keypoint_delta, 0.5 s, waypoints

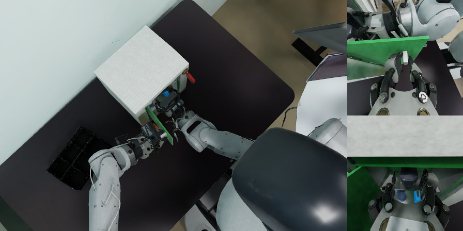R -66 1109 318, -69 0 72, 72 1 69, 66. L -41 1124 141, 72 50 48, 55 0 -83, 12. Camera 1334, 0 98 19, 100 0 0

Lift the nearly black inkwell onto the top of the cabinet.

R491500511496501497502501503 L500500500494500510507500490
